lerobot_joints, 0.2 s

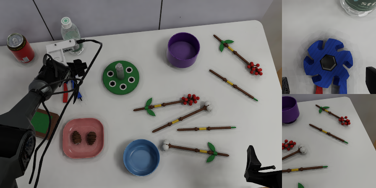R joints -3 0 -29 -6 61 9, 112 -329 273, 86 -13 -49, -17 -98 -5, 106. L joints -17 122 -83 23 35 -46, 481 203 60, 41 8 -91, 21 -98 0, 86. Camera 17 -1 1018, 35 -4 -94, -12 -99 0
{"right_j1.pos": -3.0, "right_j2.pos": -0.2, "right_j3.pos": -29.0, "right_j4.pos": -5.7, "right_j5.pos": 61.0, "right_j6.pos": 8.6, "right_grip.pos": 99, "left_j1.pos": -17.2, "left_j2.pos": 122.4, "left_j3.pos": -83.4, "left_j4.pos": 22.7, "left_j5.pos": 35.0, "left_j6.pos": -45.7, "left_grip.pos": 81}

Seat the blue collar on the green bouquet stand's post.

{"right_j1.pos": -3.0, "right_j2.pos": -0.2, "right_j3.pos": -29.0, "right_j4.pos": -5.7, "right_j5.pos": 61.0, "right_j6.pos": 8.6, "right_grip.pos": 99, "left_j1.pos": -17.6, "left_j2.pos": 122.5, "left_j3.pos": -83.7, "left_j4.pos": 23.3, "left_j5.pos": 34.8, "left_j6.pos": -46.1, "left_grip.pos": 80}
